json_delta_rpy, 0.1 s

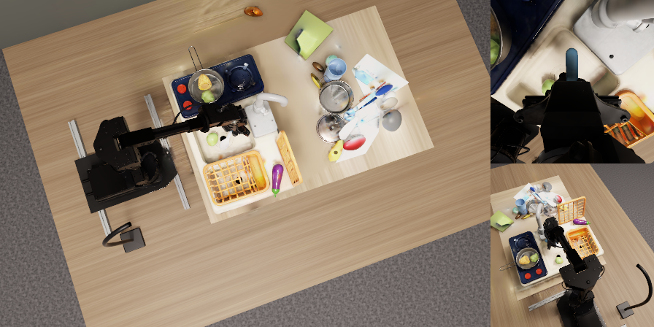R 273 12 139, -1 1 -100, 69 -72 -2, 14. Camera 222 -209 1243, 5 11 -99, 95 -32 1

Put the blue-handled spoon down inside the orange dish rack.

{"arm": {"grip": 0.14}}
